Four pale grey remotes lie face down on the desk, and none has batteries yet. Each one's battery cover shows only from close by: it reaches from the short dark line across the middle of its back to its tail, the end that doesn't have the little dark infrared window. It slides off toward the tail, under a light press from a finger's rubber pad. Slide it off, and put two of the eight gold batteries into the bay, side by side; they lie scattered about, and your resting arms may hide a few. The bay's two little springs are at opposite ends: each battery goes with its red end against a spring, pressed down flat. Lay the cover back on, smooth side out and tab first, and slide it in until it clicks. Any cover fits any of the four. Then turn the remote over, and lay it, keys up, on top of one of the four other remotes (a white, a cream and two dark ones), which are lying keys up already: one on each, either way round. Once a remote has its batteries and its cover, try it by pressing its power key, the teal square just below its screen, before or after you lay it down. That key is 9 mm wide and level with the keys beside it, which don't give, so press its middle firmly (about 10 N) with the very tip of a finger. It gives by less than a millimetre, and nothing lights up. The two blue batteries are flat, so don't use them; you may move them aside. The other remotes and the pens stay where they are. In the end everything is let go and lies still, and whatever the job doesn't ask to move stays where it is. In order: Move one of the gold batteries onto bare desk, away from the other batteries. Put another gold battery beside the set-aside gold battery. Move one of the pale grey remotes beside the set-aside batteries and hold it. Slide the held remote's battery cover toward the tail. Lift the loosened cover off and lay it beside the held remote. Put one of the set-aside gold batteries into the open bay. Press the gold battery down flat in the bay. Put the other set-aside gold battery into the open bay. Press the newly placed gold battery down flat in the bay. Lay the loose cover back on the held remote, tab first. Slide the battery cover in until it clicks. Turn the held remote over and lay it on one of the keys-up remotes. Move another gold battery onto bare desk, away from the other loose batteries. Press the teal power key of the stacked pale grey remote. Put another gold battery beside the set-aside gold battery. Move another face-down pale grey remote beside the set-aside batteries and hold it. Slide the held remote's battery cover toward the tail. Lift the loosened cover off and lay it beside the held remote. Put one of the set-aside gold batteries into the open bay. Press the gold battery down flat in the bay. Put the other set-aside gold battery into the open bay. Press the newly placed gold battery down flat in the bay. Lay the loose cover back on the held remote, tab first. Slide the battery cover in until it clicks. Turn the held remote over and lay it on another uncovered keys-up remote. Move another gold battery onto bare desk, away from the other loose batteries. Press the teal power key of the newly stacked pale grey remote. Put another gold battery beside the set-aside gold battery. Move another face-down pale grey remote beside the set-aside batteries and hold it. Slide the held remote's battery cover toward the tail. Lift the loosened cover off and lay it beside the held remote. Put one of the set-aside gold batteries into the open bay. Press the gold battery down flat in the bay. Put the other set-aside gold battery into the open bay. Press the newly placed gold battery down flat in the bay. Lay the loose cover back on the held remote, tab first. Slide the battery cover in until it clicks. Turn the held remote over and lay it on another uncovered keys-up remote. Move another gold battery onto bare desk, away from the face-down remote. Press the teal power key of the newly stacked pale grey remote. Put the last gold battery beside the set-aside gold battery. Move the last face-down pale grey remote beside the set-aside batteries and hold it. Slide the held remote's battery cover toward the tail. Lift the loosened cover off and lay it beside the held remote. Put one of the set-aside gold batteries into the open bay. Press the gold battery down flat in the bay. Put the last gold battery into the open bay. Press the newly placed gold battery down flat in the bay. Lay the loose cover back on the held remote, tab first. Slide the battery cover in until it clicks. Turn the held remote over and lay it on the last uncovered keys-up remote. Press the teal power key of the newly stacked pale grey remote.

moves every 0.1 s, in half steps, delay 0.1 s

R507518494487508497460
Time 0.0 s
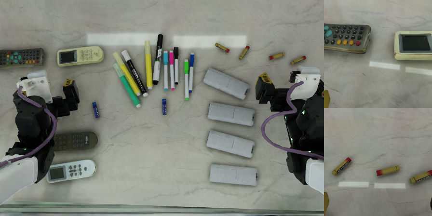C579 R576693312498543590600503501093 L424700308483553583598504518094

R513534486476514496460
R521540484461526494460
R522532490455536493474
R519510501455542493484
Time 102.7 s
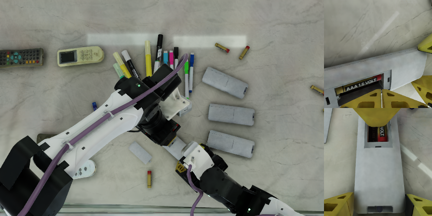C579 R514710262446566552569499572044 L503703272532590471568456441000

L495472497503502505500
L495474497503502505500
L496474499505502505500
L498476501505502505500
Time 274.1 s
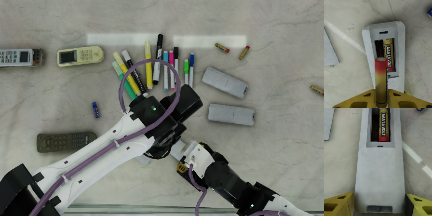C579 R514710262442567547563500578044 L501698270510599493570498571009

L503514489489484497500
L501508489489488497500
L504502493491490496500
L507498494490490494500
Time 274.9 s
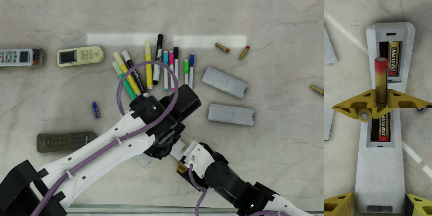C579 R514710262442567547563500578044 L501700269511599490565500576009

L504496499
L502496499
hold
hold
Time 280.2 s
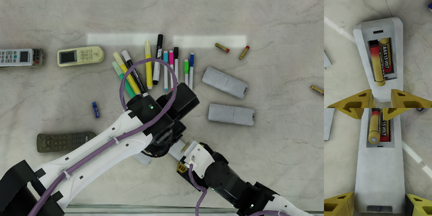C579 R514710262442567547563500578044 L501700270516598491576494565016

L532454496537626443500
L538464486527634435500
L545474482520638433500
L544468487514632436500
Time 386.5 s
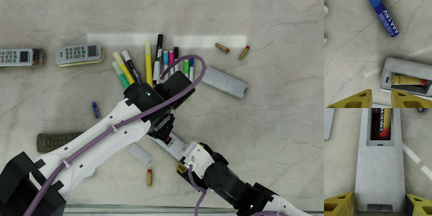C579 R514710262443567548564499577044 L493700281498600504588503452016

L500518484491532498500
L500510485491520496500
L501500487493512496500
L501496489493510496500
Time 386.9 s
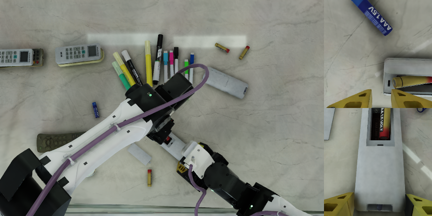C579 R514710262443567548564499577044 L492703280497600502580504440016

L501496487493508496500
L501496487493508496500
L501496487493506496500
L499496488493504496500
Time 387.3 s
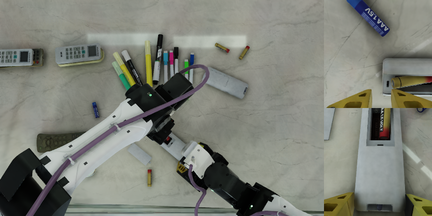C579 R514710262443567548564499577044 L493703280498600502578503438016

L497496490495502497500
L497494495
L498492499
L496492501
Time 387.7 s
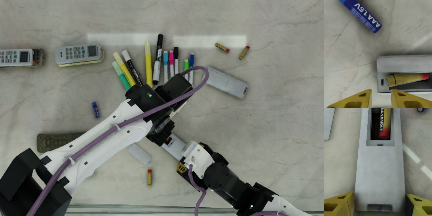C579 R514710262443567548564499577044 L493703279499600499577500436016

L496492501
L496492501
L498492499
L498492499
L498492499
L498492499
L498492499
L498494499
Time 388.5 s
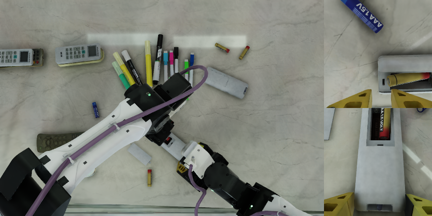C579 R514710262443567548564499577044 L493703279500600499577500437016

hold
hold
hold
hold
L500504500500500500484
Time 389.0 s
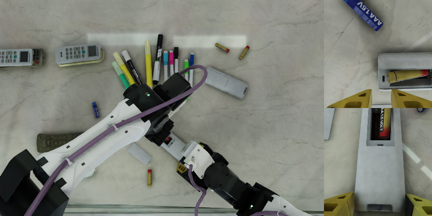C579 R514710262443567548564499577044 L493702279500600499577500437016

L501508502500500500484
L501514502
L501522504
L502526506
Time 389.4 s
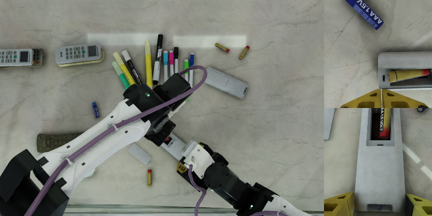C579 R514710262443567548564499577044 L492703278499600499577500437000

L506528509
L511528512
L515528511
L521532503
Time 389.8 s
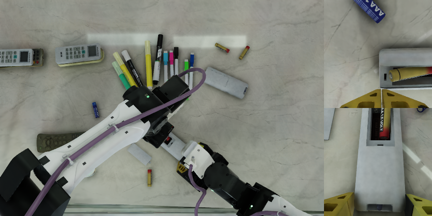C579 R514710262443567548564499577044 L491704277498600497577500437000

L528534495501500496500
L533536485498500492500
L540538479497498488500
L543538474495498489500
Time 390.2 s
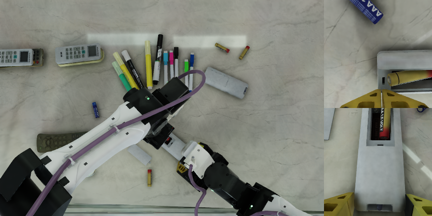C579 R514710262443567548564499577044 L492706276499600498577499437000

L543534476495498487500
L540534477493500489500
L536534478493500489500
L534534479494500491500
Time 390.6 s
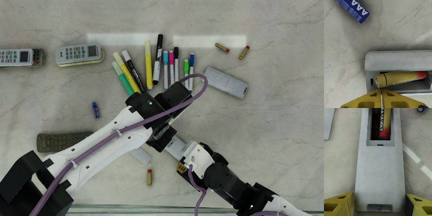C579 R514710262443567548564499577044 L493706275500600498578498437000

L530534482494500491500
L530534482494500491500
L530534482494500491500
L528534482492500492500
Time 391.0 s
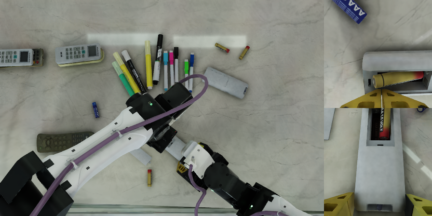C579 R514710262443567548564499577044 L494706275501600498578498437000

L528534482492500492500
L528534482492500492500
L528534482494502491500
L516524483493502498500
L504514484495500503500
L502492491498502507500
L499468496499502511500
L510456506502500506500
L526448522506500498500
L523466519506500498500
L515482511
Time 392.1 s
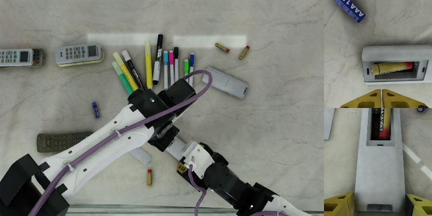C579 R514710262443567548564499577044 L495701275501600497578498437000

L507496504
L507498504
L510498506
L510498508
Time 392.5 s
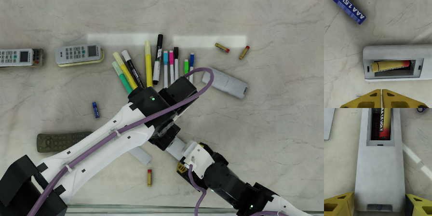C579 R514710262443567548564499577044 L495699275500600497578498437000

L510500508
L505506505
L502508501
L500510500
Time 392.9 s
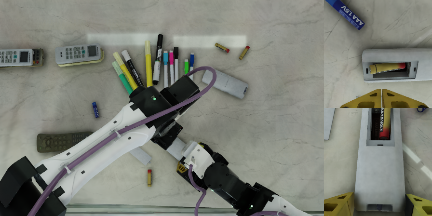C579 R514710262443567548564499577044 L497698276502600499577498437000

L500510500
L498508501
L500504500
hold
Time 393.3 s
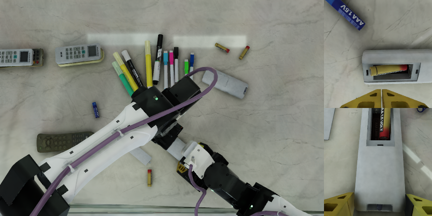C579 R514710262443567548564499577044 L497699276500600499578499437000

hold
L488500509
L474498521
L469506525
L467514525
L477520514
L488526503500508500500
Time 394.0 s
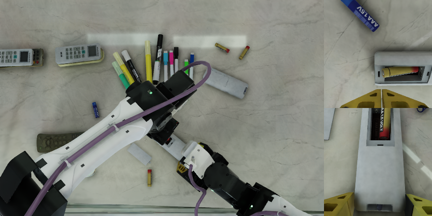C579 R514710262443567548564499577044 L494699279500600499579499439000

L496524499502508499500
L499520502502506499500
L499518504501506498500
L500516506501506498500
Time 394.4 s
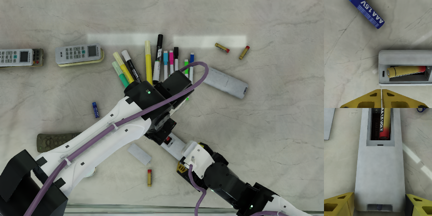C579 R514710262443567548564499577044 L493700279499600498579500438000

L499514504501506498500
L499514504501506498500
L501512502
L501508502
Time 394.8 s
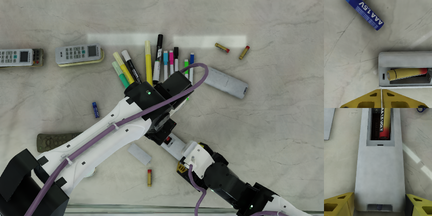C579 R514710262443567548564499577044 L493702279499600498578500437000

L501504504
hold
hold
hold
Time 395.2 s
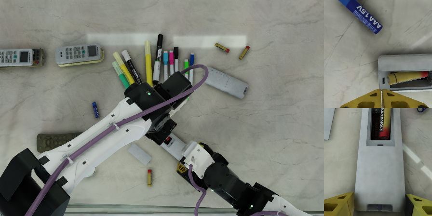C579 R514710262443567548564499577044 L493702279500600499577500436000

hold
L498502499
L498506499
L498512499
L500516500
L501520502
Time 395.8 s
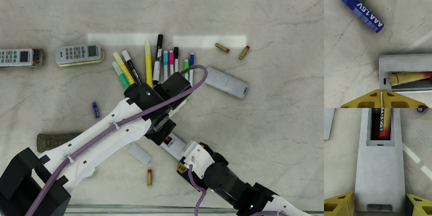C579 R514710262443567548564499577044 L493704279499600499577500436000

L503520503
L505518503
L506514500
L507512496
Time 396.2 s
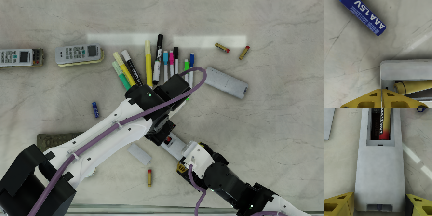C579 R514710262443567548564499577044 L492707279499600498577500436000

L510514491
L516518481499498496500
L520522474497498495500
L526526466494498493500
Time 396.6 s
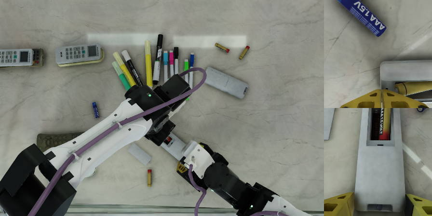C579 R514710262443567548564500577044 L492707279499600498577500436000

L534530456492498492500
L537532451491498490500
L540532448489498488500
L540534446485500489500
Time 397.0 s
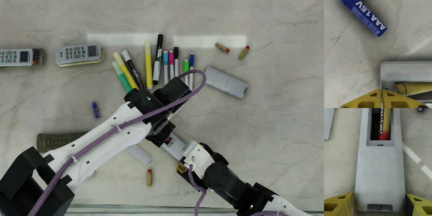C579 R514710262443567548564500577044 L492707279499600502578502437000

L542534446483500490500
L540534446482502488500
L540534446482502488500
L542532446480502489500
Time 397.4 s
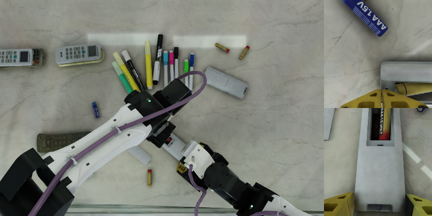C579 R514710262443567548564500577044 L492707279499600503578503438000

L542532446480502489500
L542532446480502489500
L542532446480502489500
L542532446480502489500
L540532446480502489500
L547536440480502489500
L553540433480502489500
L554540430480502489500
L556540430480504487500
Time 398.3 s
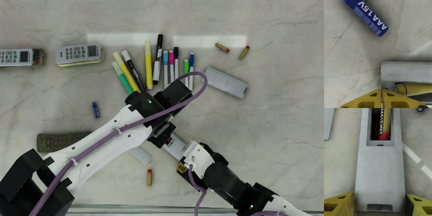C579 R514710262443567548564500577044 L492707279498600505579505438000

L556540430478504485500
L556540430475504484500
L552540431475504484500
L544540437476502486500
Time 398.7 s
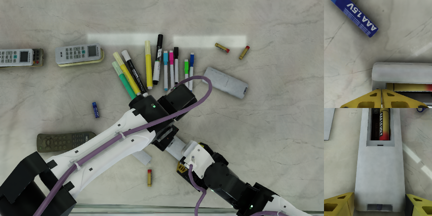C579 R514710262443567548564500577044 L494707278498600506578505438000

L538540440476502488500
L533540444477502490500
L528538447477500491500
L528536447477500491500
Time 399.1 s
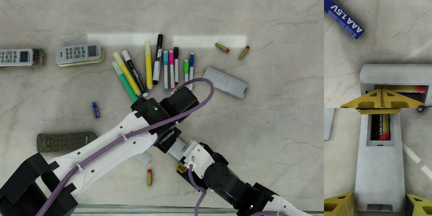C579 R514710262443567548564500577044 L496707276500600505578503437000

L523532453478500493500
L516526457478500495500
L506512467480500501500
L494498479481500505500
L495478487483500505500
L496456491486500504500
L500448494490502501500
L506442498495502497500
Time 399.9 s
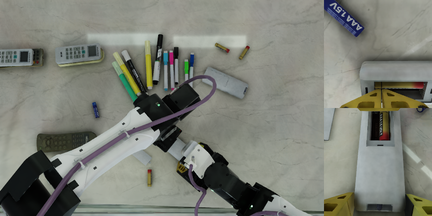C579 R514710262443567548564500577044 L496706276498600501578502437000

L505456495
L502466491
L502470491
L504470493
